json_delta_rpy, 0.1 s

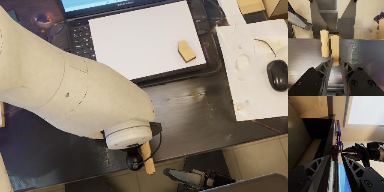R 149 -35 13, 51 86 0, 0 0 100, 40. L 238 42 56, 0 0 -100, -1 100 0, 20. Camera 102 39 817, 31 -7 -95, -23 -97 0

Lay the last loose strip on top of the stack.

{"right": {"grip": 0.51}, "left": {"position": {"x": -0.5, "y": -0.8, "z": -0.6}, "rotation": {"roll": 0.0, "pitch": 0.0, "yaw": -0.5}, "grip": 0.17}}
